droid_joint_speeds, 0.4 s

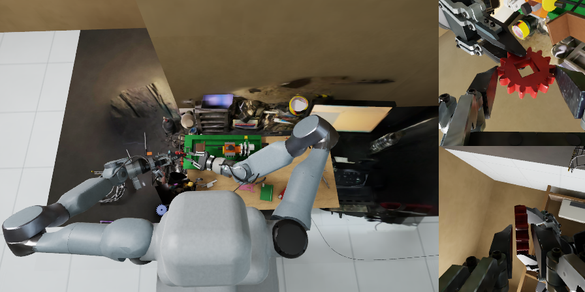R joints -154 -65 66 117 -130 -23 -41, 349 138 385, 36 89 -26, -91 28 -30, 20. L joints -1 -5 81 -107 74 -5 -42, 354 162 388, 36 -89 -27, 40 41 -82, 54. Camera 60 -28 1460, 29 0 -96, -3 -100 -1

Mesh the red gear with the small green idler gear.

[0.04, 0.09, -0.06, 0.07, -0.07, -0.02, 0.00, 0.81, 0.00, -0.01, 0.00, 0.07, 0.00, -0.02, -0.06, 0.61]
